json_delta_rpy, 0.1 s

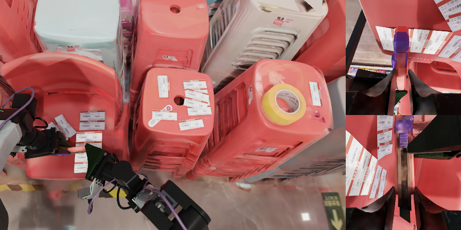R 352 93 100, 48 84 -26, 9 25 96, 29. L 355 168 98, -10 -29 -95, 99 3 -12, 18. Camera 141 -26 975, 35 -18 -92, -7 -98 17

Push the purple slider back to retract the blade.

{"right": {"grip": 0.00}, "left": {"position": {"x": 0.1, "y": -0.2, "z": 0.4}, "rotation": {"roll": -0.1, "pitch": 0.2, "yaw": 0.0}}}
